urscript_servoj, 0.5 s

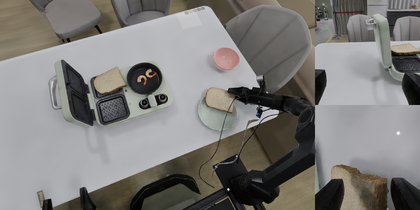R joints -48 119 -59 73 61 -66, 361 -445 45, 67 47 -58, -28 -56 -78, 49. L joints -1 0 3 6 4 -5, 184 286 197, 100 -4 -6, -4 -100 -5, 83. Camera 156 19 784, 34 -14 -93, -34 -94 2
servoj([-0.8444, 2.0692, -1.0324, 1.2783, 1.0580, -1.1569]) # right
rq_move(105) # right
servoj([-0.0111, -0.0048, 0.0562, 0.1123, 0.0781, -0.0838]) # left
rq_move(0) # left

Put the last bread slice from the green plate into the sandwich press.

servoj([-0.8329, 2.0715, -1.0345, 1.2795, 1.0444, -1.1619]) # right
rq_move(104) # right
